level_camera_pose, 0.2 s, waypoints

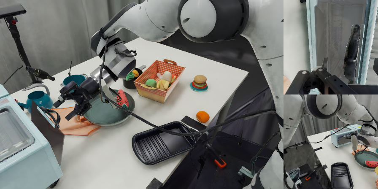R -288 474 505, -67 30 -68, -21 -95 -21, 79. Camera 642, 0 61 79, 100 0 0
R428619376433530432479405479079

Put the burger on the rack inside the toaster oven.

R427620377433530432479405479088
